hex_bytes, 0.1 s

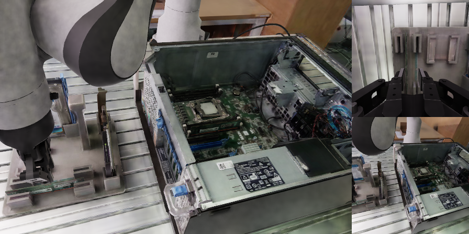R -187 413 253, -1 100 1, -28 -1 96, 24. Camera 485, 8 71 70, 99 -12 0

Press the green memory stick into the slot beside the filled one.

80080081F800800800B7D
